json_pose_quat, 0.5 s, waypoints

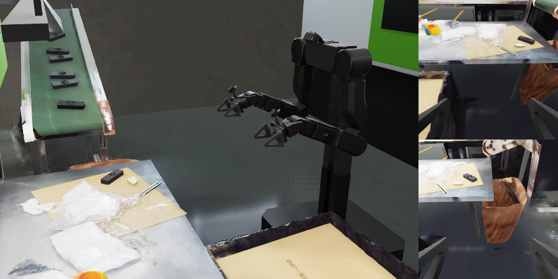R 560 -221 218, 93 2 -36, 1 -100 -2, 99. L 556 230 221, 94 0 -34, 0 -100 1, 99. Base. Camera 1329 1805 860, -30 -89 -34, -95 32 0
{"right": {"position": [0.560, -0.221, 0.218], "rotation": [0.013, -0.826, 0.001, -0.564], "gripper": 0.099}, "left": {"position": [0.556, 0.230, 0.221], "rotation": [0.004, 0.818, 0.002, 0.575], "gripper": 0.099}, "base": [0.000, 0.000, 0.000]}

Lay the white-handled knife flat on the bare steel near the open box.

{"right": {"position": [0.560, -0.220, 0.225], "rotation": [0.013, -0.825, 0.001, -0.565]}, "left": {"position": [0.556, 0.229, 0.227], "rotation": [0.005, 0.818, 0.002, 0.575]}}
